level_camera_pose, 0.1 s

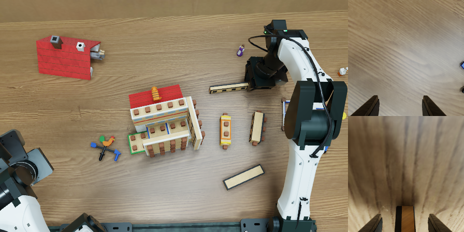R 252 880 429, -26 97 -3, 13 0 -99, 37. L -345 724 132, -23 90 37, 84 -1 55, 33. Camera 906, 0 94 34, 100 0 0
R563720357474597497513500401037 L414681283477590537584499555033

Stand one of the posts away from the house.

R562720357474597496513500401037 L413683283477591535584500554034
